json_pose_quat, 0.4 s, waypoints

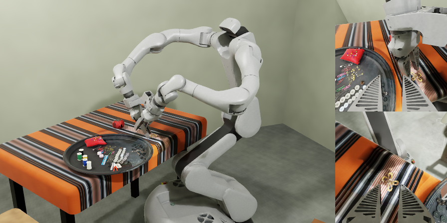R 436 -87 21, -37 17 -91, 43 90 -1, 49. L 500 -4 105, 20 -64 -74, -96 -30 0, 54. Camera 985 1677 826, -33 -88 -34, -94 35 0
{"right": {"position": [0.436, -0.087, 0.021], "rotation": [0.203, -0.215, -0.954, -0.043], "gripper": 0.049}, "left": {"position": [0.500, -0.004, 0.105], "rotation": [0.215, 0.751, -0.553, 0.289], "gripper": 0.054}}

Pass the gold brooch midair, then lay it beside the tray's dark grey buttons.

{"right": {"position": [0.436, -0.086, 0.021], "rotation": [0.202, -0.212, -0.955, -0.045], "gripper": 0.040}, "left": {"gripper": 0.053}}
